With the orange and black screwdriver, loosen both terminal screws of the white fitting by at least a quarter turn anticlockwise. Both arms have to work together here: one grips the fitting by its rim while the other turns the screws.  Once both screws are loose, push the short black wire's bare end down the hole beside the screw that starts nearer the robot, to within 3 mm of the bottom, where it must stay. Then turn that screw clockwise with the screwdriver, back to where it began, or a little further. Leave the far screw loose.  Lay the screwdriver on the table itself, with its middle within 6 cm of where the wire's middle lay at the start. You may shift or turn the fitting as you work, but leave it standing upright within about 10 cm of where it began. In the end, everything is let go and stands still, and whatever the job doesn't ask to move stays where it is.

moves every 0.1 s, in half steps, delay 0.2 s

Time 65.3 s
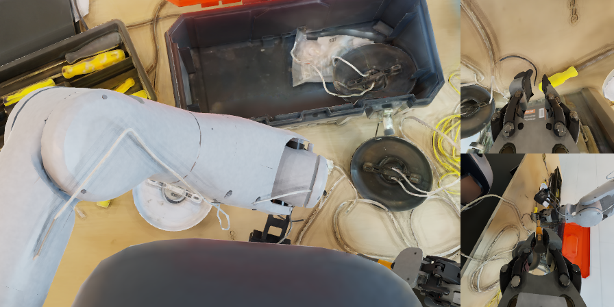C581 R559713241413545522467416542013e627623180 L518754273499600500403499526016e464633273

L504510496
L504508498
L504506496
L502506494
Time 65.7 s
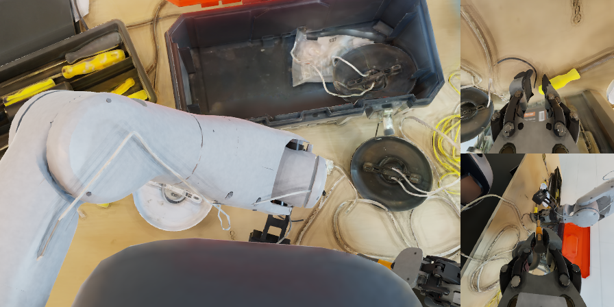C581 R559713241413545522467416542013e627623180 L519757273499600500403499526016e465634273

L504506496
L504506496
L504504496
L502504496
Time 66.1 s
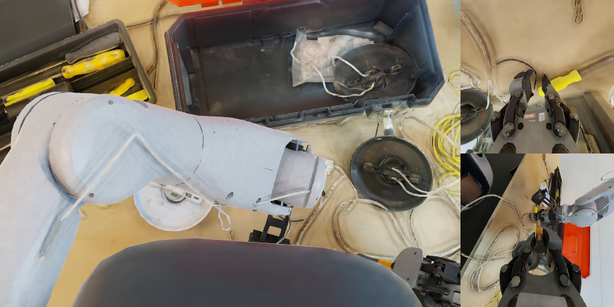C581 R559713241413545522467416542013e627623180 L518758273499600500403499526016e465635272

L504506498
L504506496
L500500500
hold
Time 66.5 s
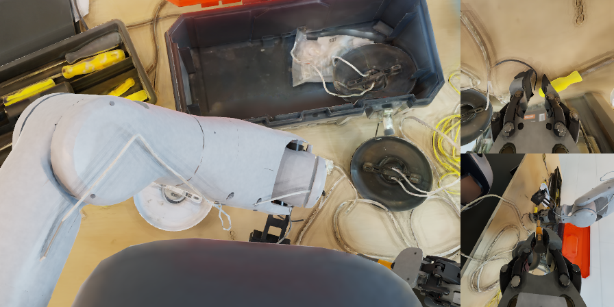C581 R559713241413545522467416542013e627623180 L519758273499600500403499526014e465635272

L500498500
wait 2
L502500494
L503502490
L503502492500500500493
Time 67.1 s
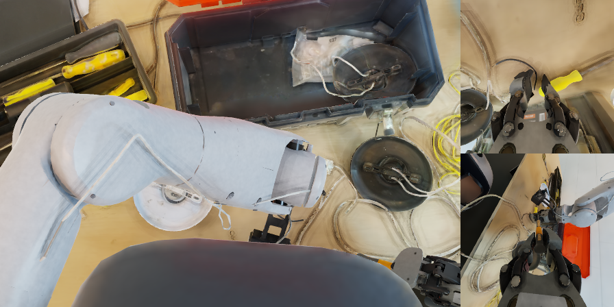C581 R559713241413545522467416542013e627623180 L519758273499600500404499527015e465635272

L503502492500500500493
L504502494500500500494
L503502492
L504502494498500500495
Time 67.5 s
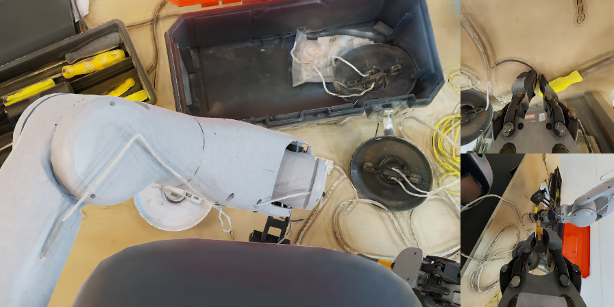C581 R559713241413545522467416542013e627623180 L519758273499600501403499526005e465636272

L504502494
L504502494
L502502496
L502502496
